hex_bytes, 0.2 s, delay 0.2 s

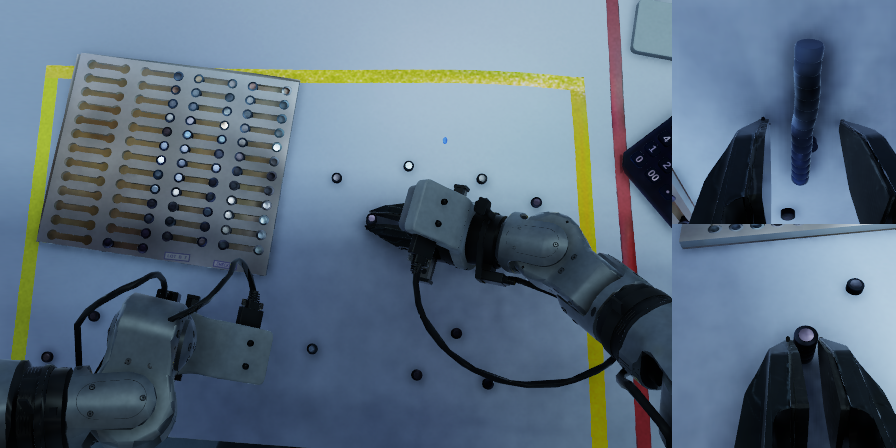R 25 674 131, -85 47 25, 28 0 96, 10. L -174 676 14, -14 99 1, -19 -1 -98, 32. Camera 689, -3 98 19, 100 3 0

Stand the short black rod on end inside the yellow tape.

7F97F07FF8047F37FCFFF800800800800800800994
